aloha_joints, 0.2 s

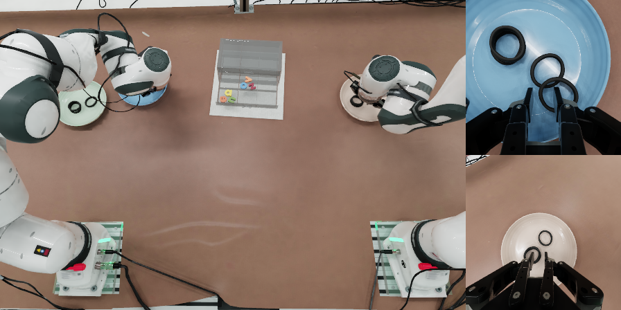R joints 12 14 0 -140 -56 158 106, 501 -437 52, 28 -26 -92, -68 -73 0, 28. L joints -16 30 -5 -120 54 150 -111, 583 350 27, 31 29 -90, 67 -74 0, 28. Camera -44 20 1046, 32 3 -95, 0 -100 -3
[-0.271, 0.527, -0.081, -2.088, 0.936, 2.619, -1.932, 0.31, 0.201, 0.244, 0.004, -2.448, -0.974, 2.763, 1.854, 0.31]

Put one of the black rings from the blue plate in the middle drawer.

[-0.271, 0.527, -0.081, -2.088, 0.936, 2.619, -1.932, 0.32, 0.204, 0.253, 0.000, -2.446, -0.988, 2.766, 1.869, 0.31]
